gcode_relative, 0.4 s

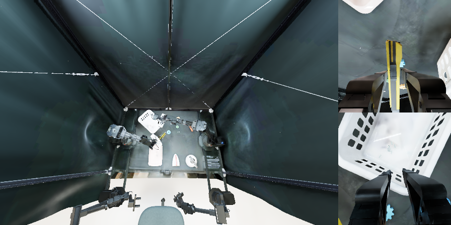R 179 110 151, 10 49 -87, 97 -24 -2, 16. L 18 73 107, 41 -40 -82, 70 71 0, 20. Camera -241 1 1259, 45 -1 -89, 1 -100 2

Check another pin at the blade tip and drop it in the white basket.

T1 G91 G1 X6.5 Y-49.4 Z-1.1 A-2.3 B0.6 C-3.9 S16.3
T2 G91 G1 X0.0 Y0.0 Z0.0 A0.0 B0.0 C0.0 S0.0
